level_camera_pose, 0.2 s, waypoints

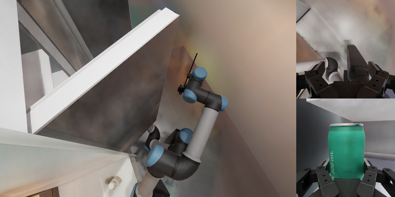R -425 1139 96, -75 0 -66, -66 0 75, 59. L 277 940 419, 0 100 0, 95 0 -31, 85. Camera 1546, 0 92 38, 100 0 0
R394785274425500434434500575059 L569735355500600500595500469085

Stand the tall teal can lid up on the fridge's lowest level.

R394786274424500434434500576019
